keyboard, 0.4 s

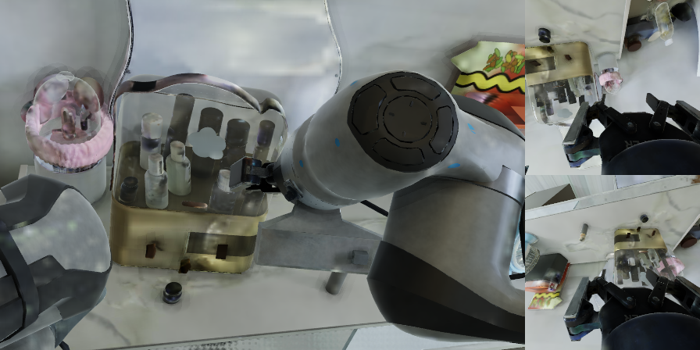R 115 453 487, -5 79 61, -100 -1 -6, 88. L -189 507 416, -24 38 90, -97 -19 -17, 88. Camera 751, 13 66 74, 98 -19 0

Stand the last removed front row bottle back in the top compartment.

-
